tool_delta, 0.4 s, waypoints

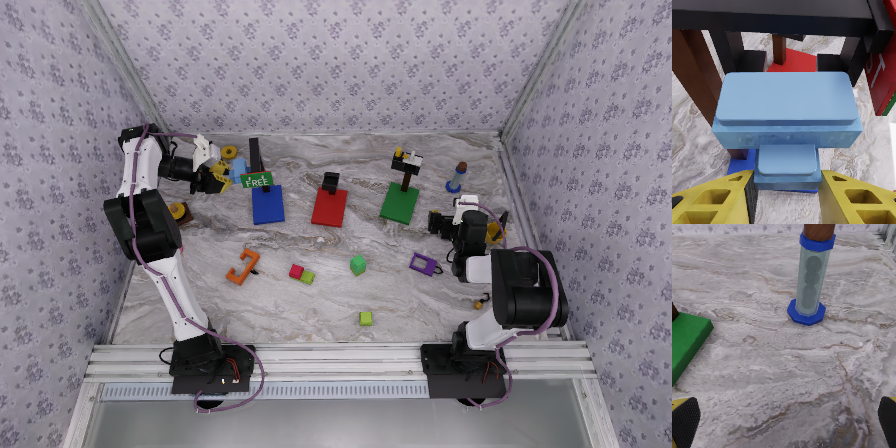R 328 886 549, 9 45 89, 100 -4 -8, 93. L -285 770 591, 83 53 17, 21 -1 -98, 31. Camera 957, -1 86 50, 100 1 0

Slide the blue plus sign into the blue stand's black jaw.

R500500500500500500500 L502501500500500501489
